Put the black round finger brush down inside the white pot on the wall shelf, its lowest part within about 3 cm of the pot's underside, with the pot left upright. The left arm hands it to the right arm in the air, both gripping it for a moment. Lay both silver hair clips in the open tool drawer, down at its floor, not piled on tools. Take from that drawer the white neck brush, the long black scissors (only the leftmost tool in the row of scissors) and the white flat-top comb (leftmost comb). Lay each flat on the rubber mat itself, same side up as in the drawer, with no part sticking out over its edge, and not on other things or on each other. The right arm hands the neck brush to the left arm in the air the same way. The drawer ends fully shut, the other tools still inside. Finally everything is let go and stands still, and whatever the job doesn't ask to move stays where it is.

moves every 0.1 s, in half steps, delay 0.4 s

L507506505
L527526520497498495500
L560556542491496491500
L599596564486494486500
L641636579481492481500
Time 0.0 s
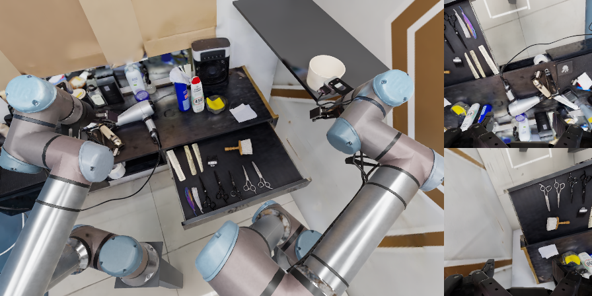C558 R589658388497588548400499497088 L401656379496588547400499493088

L682676581475488478500
L652648562478490482500
L674674550475488482500
L696700529471484481500
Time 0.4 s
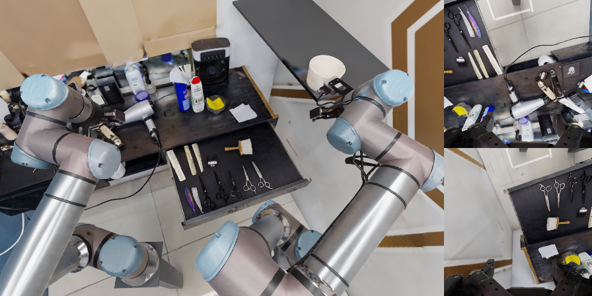C558 R589658388497588548400499497088 L407662384498589545400502491088

L659664517476488486500
L679694496470484487500
L689716469467482489500
L651676467473484492500
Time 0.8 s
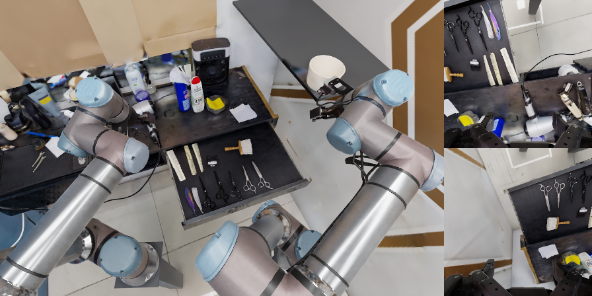C558 R589658388497588548400499497088 L430684393505594535402510486088

L659698442468482495500
L655708417468480499500
L621668426474484500500
L618678405473482502500
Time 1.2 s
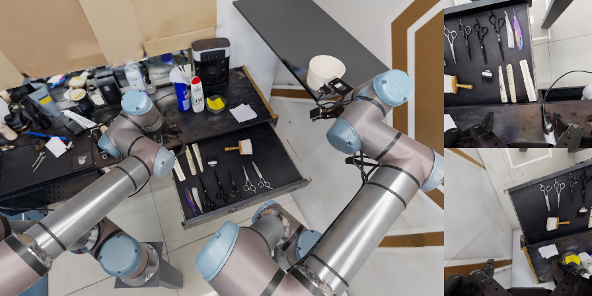C558 R589658388497588548400499497088 L449704393508597525403513479088

L604676391473480506500
L594676379472480508500
L578664377474480510500
L558638390478484509500
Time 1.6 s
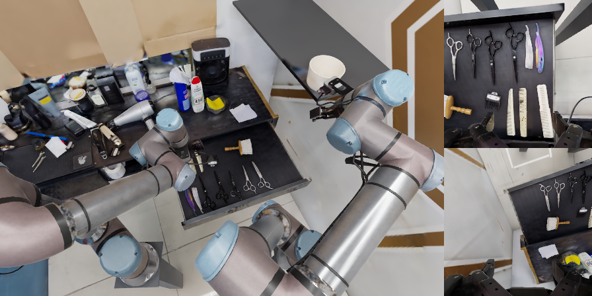C558 R589658388497588548400499497088 L467727386508599513405512470088

L538604413485488508500
L521566443491492505500
L512540465495494503500
L505520481
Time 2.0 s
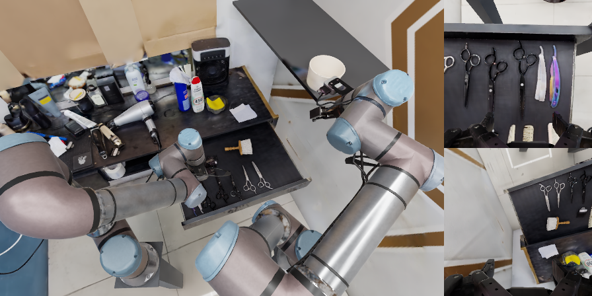C558 R589658388497588548400499497088 L479748372505600503408506461088

L504510490
L501506494
L500504498
hold
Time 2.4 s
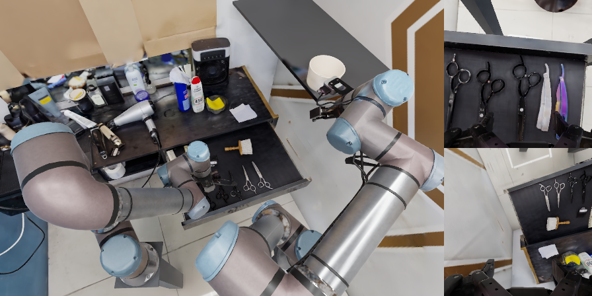C558 R589658388497588548400499497088 L482758364502600498409501458088

hold
hold
hold
hold
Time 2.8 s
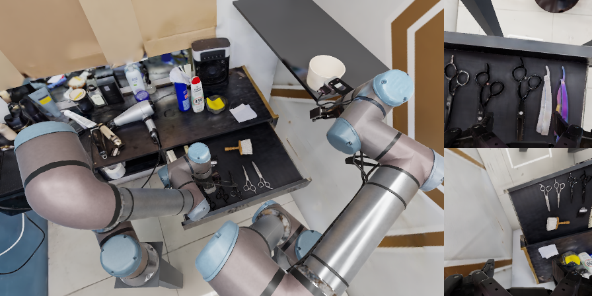C558 R589658388497588548400499497088 L483758363502600498410501457088

L500510500500502500460
L500522502500502500460
L500534502500502500460
L499542504
L499540504500500500460
L498536502500500500469
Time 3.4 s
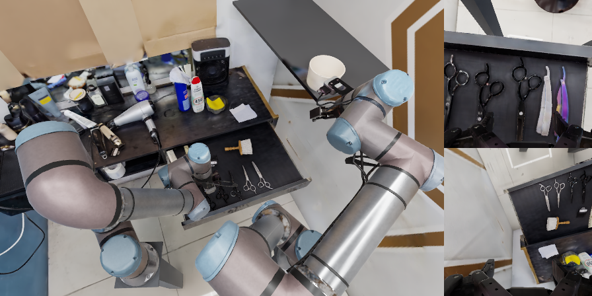C558 R589658388497588548400499497088 L483759363502600498410501457088

L498532502500500500482
L498526502500500500482
L500522500500500500490
L500514500
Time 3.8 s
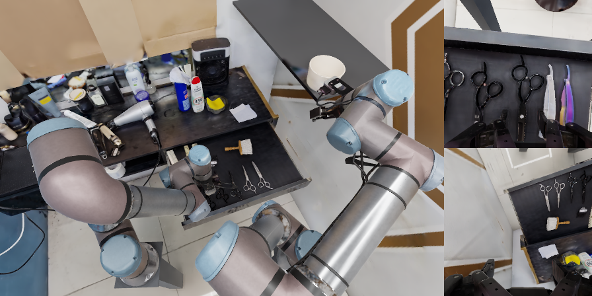C558 R589658388497588548400499497088 L483764364502600498410501457048

L500510500
L500504500500500500470
L500502500500500500470
L500500500500500500470
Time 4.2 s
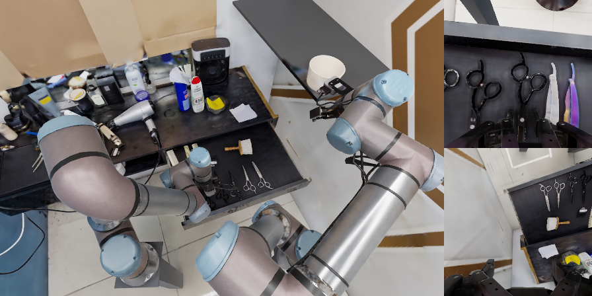C558 R589658388497588548400499497088 L483767364502600498410501457030

hold
L500500500500500500482
L500500500500500500487
L500492502500500500487
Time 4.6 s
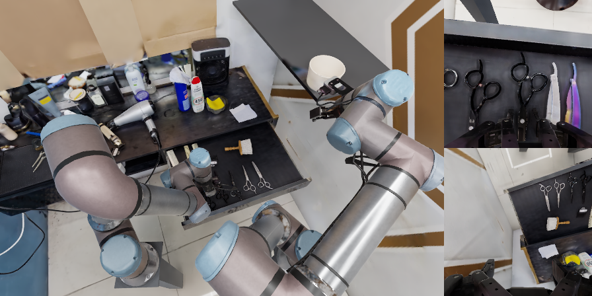C558 R589658388497588548400499497088 L483768364502600498410501457024

L498482502500500500487
L497470504
L499460506
L499454506
L499450506
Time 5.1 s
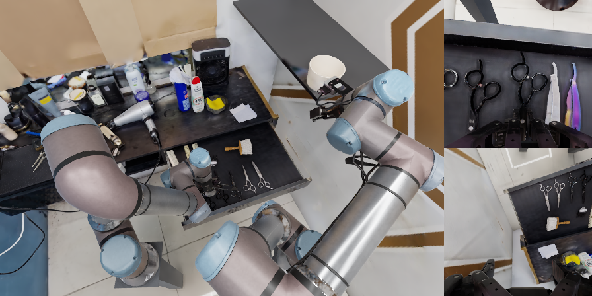C558 R589658388497588548400499497088 L483768364502600498410501457014

L499448506
L499448506
L501460506
L501460506
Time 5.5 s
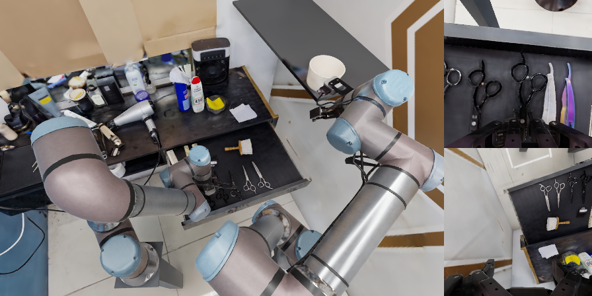C558 R589658388497588548400499497088 L482764364502600498410500457014

L501458506
L499454506
L499450506
L499448506
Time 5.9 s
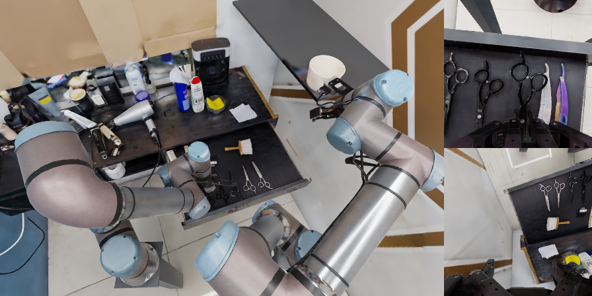C558 R589658388497588548400499497088 L482758365502600498410500457013

L499448506
L499458504
L499470504
L500482502
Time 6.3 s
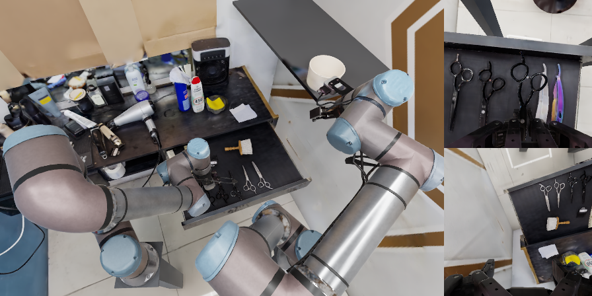C558 R589658388497588548400499497088 L482753365502600498410500457013

L500490502
L502494502
L502496502
hold
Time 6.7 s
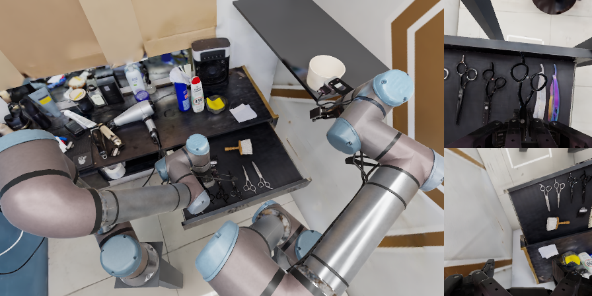C558 R589658388497588548400499497088 L482748365502600498410500457013

hold
hold
hold
hold
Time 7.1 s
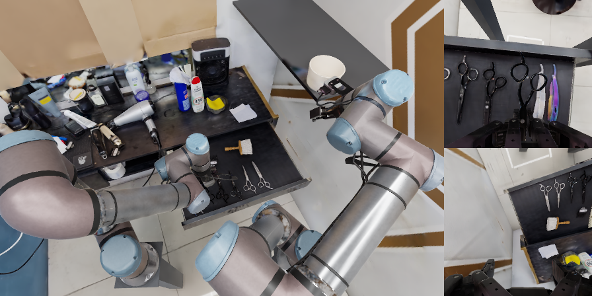C558 R589658388497588548400499497088 L482748366502600498410501457013

hold
L497500504500498500490
L489498519500490500490
L473494542500480500490
L452490571500468502490
L428486600498456502490
L399482628498442502490
L367478651500430502490
L332476666500420502490
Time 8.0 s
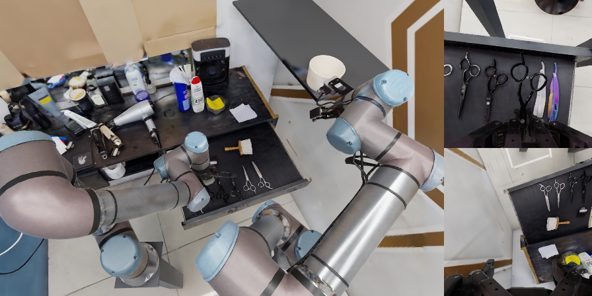C558 R589658388497588548400499497088 L480747369502600498412501453013

L296474674499412504490
L331482635499430504490
L301480633497424504490
L267480627498418502490
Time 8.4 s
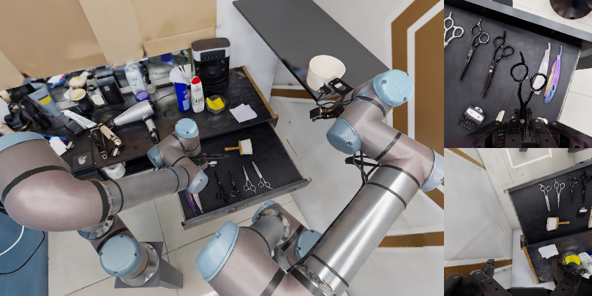C558 R589658388497588548400499497088 L470744382502600498423500436013

L307484597498434502490
L264484595498426502490
L228482583498418502490
L276486562498434502490
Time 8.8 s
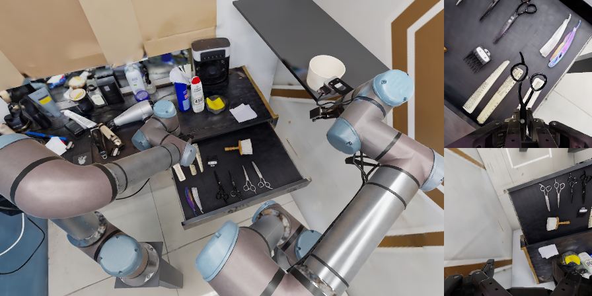C558 R589658388497588548400499497088 L448742401502600498448500414013

L235486549498424502490
L301490529500444502490
L258490517498434502490
L221488499498426502490
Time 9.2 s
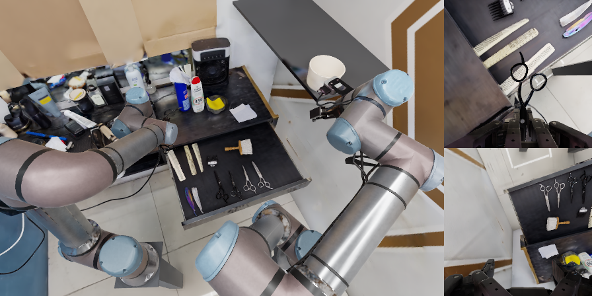C558 R589658388497588548400499497088 L420739413502600498477499403013

L268492492498440502490
L237490473498432502490
L224492451498428502490
L281494453498442502490
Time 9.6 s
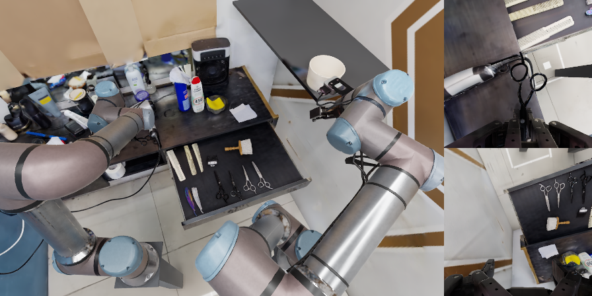C558 R589658388497588548400499497088 L392737418502600498505498400013

L267494435498440502490
L271494421498440502490
L270496407498440500490
L284496403498444500490
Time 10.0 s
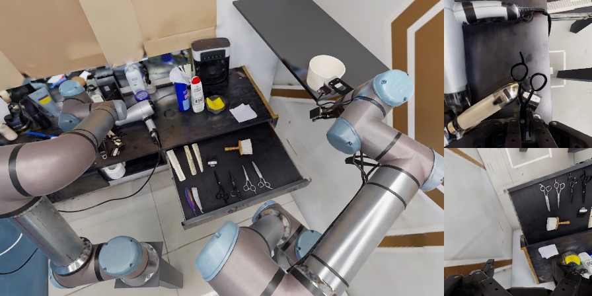C558 R589658388497588548400499497088 L361736416502600498533498406013

L318498409498452500490
L366500428498464500490
L414500452498476500490
L452502470500486500490
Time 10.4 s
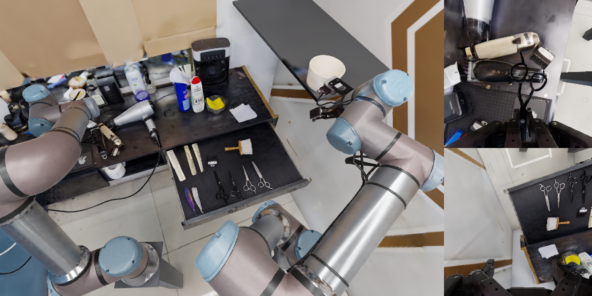C558 R589658388497588548400499497088 L333735408502600498555497417013

L476502484500492500490
L489504492
L494504497
L498504500
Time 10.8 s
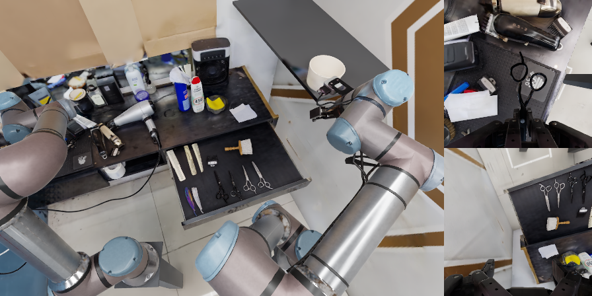C558 R589658388497588548400499497088 L315734399502600498568497427013

hold
hold
hold
hold
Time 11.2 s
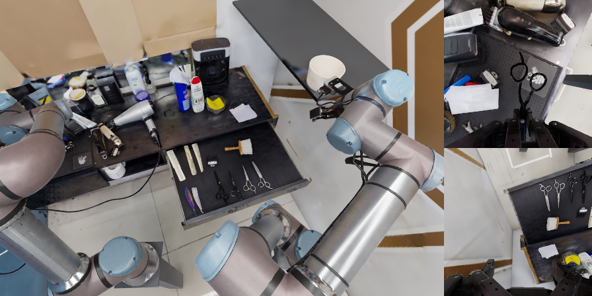C558 R589658388497588548400499497088 L313734397502600498570497428013

L500512500
L500524500
L500534500
L502544498
L502546498
L502548498
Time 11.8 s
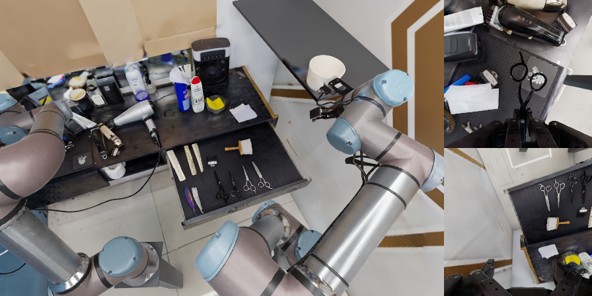C558 R589658388497588548400499497088 L313735397502600498570497429013

L502548498
L502548498
L502548498
L502548498
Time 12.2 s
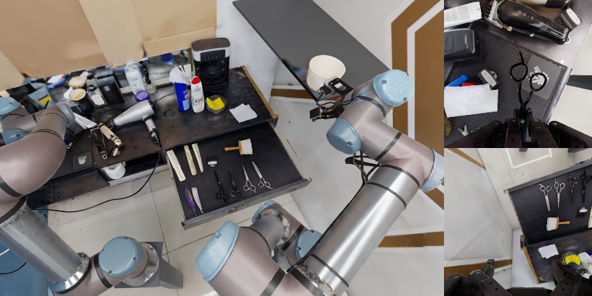C558 R589658388497588548400499497088 L313739397502600498570497429013

L502550498
L500548498
L500546498
L500544498
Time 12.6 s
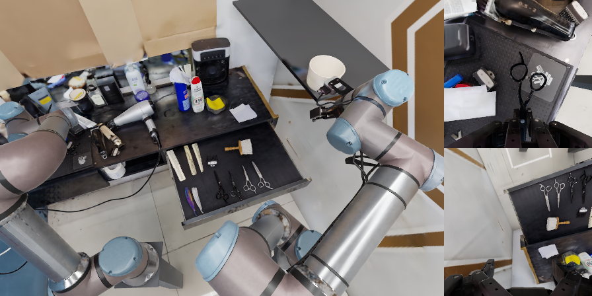C558 R589658388497588548400499497088 L313745397502600498570497429013

L502538498
L502532498
L502526498
L500518500500502500514
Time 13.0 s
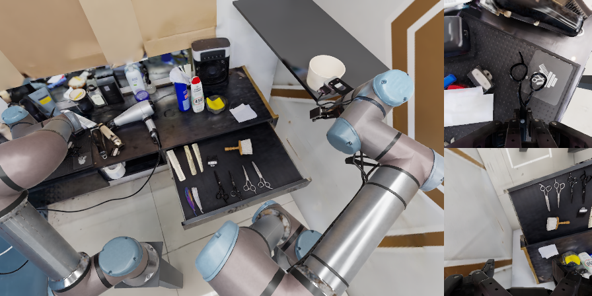C558 R589658388497588548400499497088 L313751397502600498570497429013

L500512500500502500513
L500506500500502500513
L502504498498500500513
L502490498498500500509
